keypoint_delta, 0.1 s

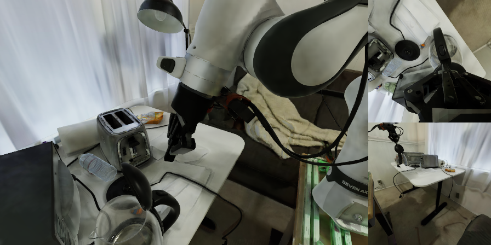R -30 270 307, -35 94 -8, 24 0 -97, 0. Camera 552, 0 51 86, 100 0 0

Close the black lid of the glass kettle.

R457509477503502504505502495
